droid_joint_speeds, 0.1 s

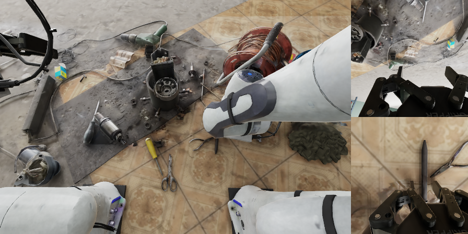R joints 8 4 11 -165 13 159 16, 281 -181 6, -19 3 -98, 17 99 -1, 43. L joints 1 -64 8 -160 4 126 4, 350 339 403, 50 -2 -86, 1 100 -2, 88. Camera 67 -5 705, 38 2 -92, 2 -100 -1

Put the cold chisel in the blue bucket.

[0.00, -0.22, 0.00, -0.08, 0.00, -0.10, 0.05, 0.55, 0.00, 0.00, 0.00, 0.00, 0.00, 0.00, 0.00, 0.00]
